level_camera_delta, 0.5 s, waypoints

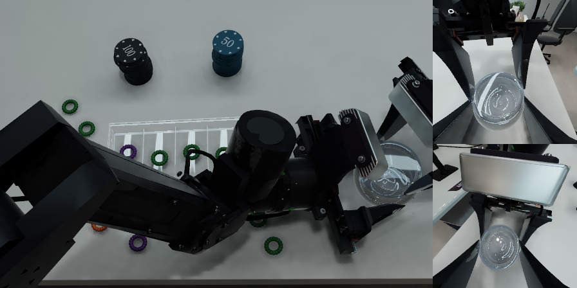R 158 635 292, -69 63 -36, -44 2 90, 66. L 146 666 287, 92 35 20, 21 -1 -98, 75. Camera 685, -6 89 45, 100 7 0

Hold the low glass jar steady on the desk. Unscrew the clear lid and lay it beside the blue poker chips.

R501496499500477500459 L501500498500502500459
